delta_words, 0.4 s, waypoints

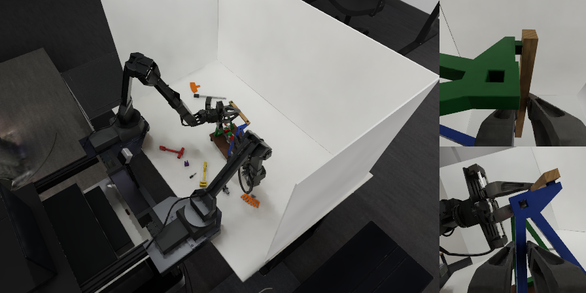R 76 1067 812, -33 -35 88, 83 34 45, 11. L 81 999 904, 96 3 27, 4 -100 -2, 9. Camera 1231, 0 81 58, 100 0 0

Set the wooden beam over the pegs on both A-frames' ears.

R right 0 tipaway 0 close 11 L up 3 near 1 tipright 1 close 9
